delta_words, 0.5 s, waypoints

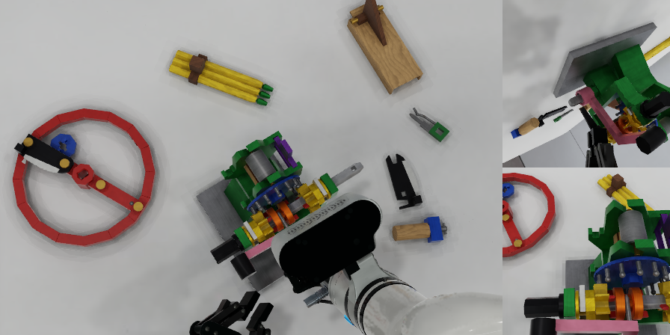R 64 839 142, -27 86 42, 84 0 54, 12. L 4 787 70, 48 26 84, -69 -48 54, 12. Camera 935, 0 96 27, 100 0 0

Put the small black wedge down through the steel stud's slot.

R right 1 down 10 near 2 tipaway 0 close 12 L right 0 close 1
